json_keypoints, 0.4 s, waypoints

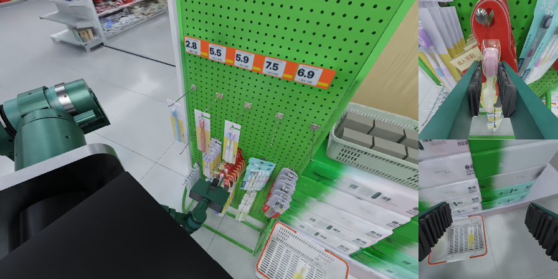R 553 -468 835, 74 0 -67, -2 -100 -2, 80. L 441 344 777, 90 26 -34, 26 -96 -4, 17. Base. Head 42 48. Camera 39 55 1601, 50 45 -74, 67 -74 1
{"right": {"points": [464.4, -467.7, 916.1, 554.3, -417.6, 836.6, 552.3, -517.6, 834.3]}, "left": {"points": [333.0, 312.2, 817.7, 446.1, 325.5, 775.7, 436.3, 361.6, 777.3]}, "base": [0.0, 0.0, 0.000], "head": [0.737, 0.831]}

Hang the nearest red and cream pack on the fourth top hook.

{"right": {"points": [464.5, -467.7, 916.2, 554.3, -417.6, 836.8, 552.4, -517.5, 834.5]}, "left": {"points": [276.2, 308.5, 830.4, 389.7, 315.9, 788.3, 382.8, 349.9, 790.0]}, "head": [0.737, 0.829]}
